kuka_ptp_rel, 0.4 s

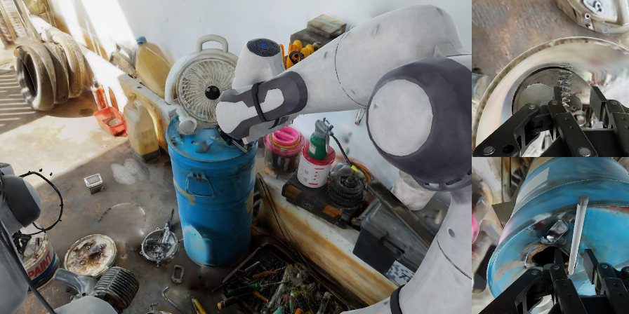R joints -16 15 36 -119 -12 151 -6, 622 -29 560, 31 14 -94, -52 85 -4, 28. L joints 38 78 -1 -61 22 126 22, 490 711 156, -33 11 -94, 2 99 11, 36. Camera -110 5 1150, 74 -4 -67, -3 -100 2

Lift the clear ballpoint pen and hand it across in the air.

R: PTP_REL {A1 0.14, A2 -0.03, A3 -0.12, A4 0.10, A5 0.07, A6 -0.20, A7 -0.05}
L: GRIP(35.9)
